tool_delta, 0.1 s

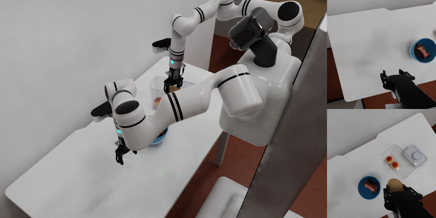R 45 804 956, -5 100 1, 84 4 54, 51. L -133 854 624, 0 100 -1, 68 0 73, 62. Camera 1006, 0 70 72, 100 0 0

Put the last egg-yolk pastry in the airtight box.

R557522497501502508493 L500500500500500500501
